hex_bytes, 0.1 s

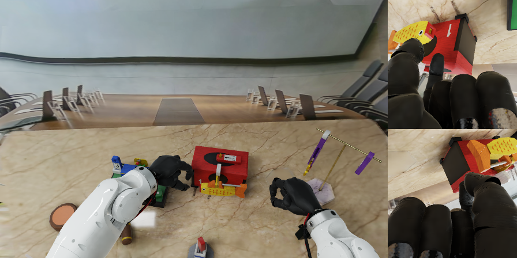R 205 679 404, -86 40 31, -30 9 -95, 0, tips 20 -140 178, 16 -148 178, -3 -130 114, 11 -124 105, 25 -126 96. L -26 684 451, 68 73 -11, 17 0 99, 18, tips -11 141 199, -12 159 186, -25 138 99, -4 131 97, 12 130 94. Camera 810, -1 71 70, 100 2 0

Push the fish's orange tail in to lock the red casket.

800800800800800800FFF800800800800800800800800800800800800800800800800800800800800800C5B800800800800800800800800800800800800800800800
